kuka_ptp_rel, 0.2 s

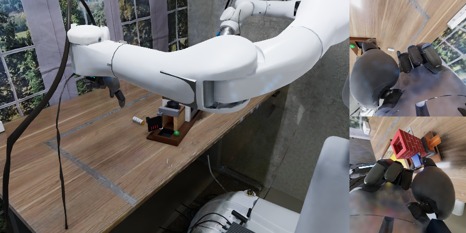R joints -7 -60 -51 -106 -119 56 -50, 493 -131 134, 62 17 -77, 23 -97 -3, 19, tips -67 -145 228, -65 -175 228, -38 -144 129, -10 -143 128, 2 -156 117. L joints 31 68 16 -79 22 -52 -34, 535 359 198, 0 0 -100, 94 -35 0, 67, tips -74 125 224, -73 205 224, -30 148 125, -9 148 127, 6 160 114. Camera -58 863 550, 51 -71 -48, -81 -58 0

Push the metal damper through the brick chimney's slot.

R: PTP_REL {A1 0.12, A2 -0.14, A3 -0.18, A4 -0.05, A5 0.38, A6 0.18, A7 -0.15}
R: GRIP(2.8)
L: GRIP(69.4)
